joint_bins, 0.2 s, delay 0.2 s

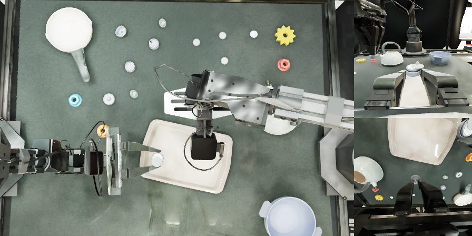R joints -14 18 -2 0 75 -105, 115 -55 118, -2 -2 -100, -1 100 -2, 8. L joints -2 27 59 -1 -90 1, 1 42 96, 1 -100 8, -100 -1 0, 24. Camera 7 17 856, 11 -3 -99, 0 -100 3

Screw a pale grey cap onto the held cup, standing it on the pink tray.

135 133 115 128 137 134 0 128 128 128 128 128 128 76
